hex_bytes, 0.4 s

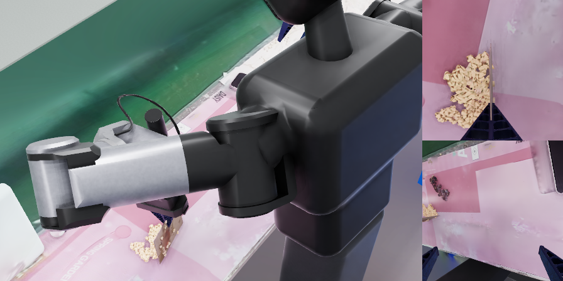R 201 911 1268, -54 80 -27, 57 58 58, 103. L -96 1090 826, 15 98 14, 92 -9 -38, 1. Camera 1162, 0 71 71, 100 0 0

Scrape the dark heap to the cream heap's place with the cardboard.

8008008008008008000008358C36718117EB7EBFFF
